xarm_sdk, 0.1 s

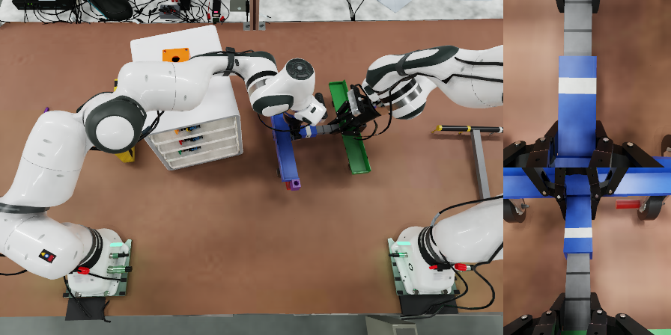R 419 -272 73, -7 62 -78, 99 12 1, 30. L 401 -126 77, 0 -9 -100, -99 -13 1, 39. Camera -98 20 1039, 36 0 -93, -1 -100 -1
right.set_servo_cartesian([419.0, -272.2, 72.6, 179.4, -38.4, 97.0])
right.set_gripper_position(285)
left.set_servo_cartesian([400.5, -125.9, 76.8, 179.3, -4.8, -82.5])
left.set_gripper_position(374)

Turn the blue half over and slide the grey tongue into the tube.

right.set_servo_cartesian([418.9, -277.0, 74.6, 179.5, -38.3, 97.7])
right.set_gripper_position(2)
left.set_servo_cartesian([400.5, -124.8, 78.9, 179.4, -5.0, -82.6])
left.set_gripper_position(1)
